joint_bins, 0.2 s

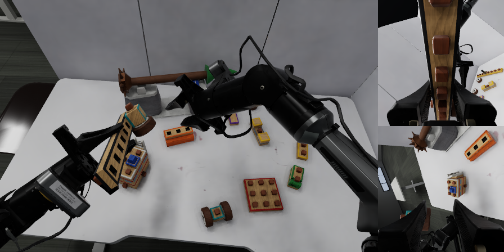R joints 38 103 -97 32 54 45, 330 47 289, 21 70 -68, -26 -64 -73, 44. L joints -9 50 -17 48 -59 11, 219 130 348, 63 -74 23, -35 -54 -76, 31. Camera 13 -10 697, 57 6 -82, 11 -99 0

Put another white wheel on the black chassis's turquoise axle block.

125 132 127 121 125 124 115 129 128 128 129 127 128 0
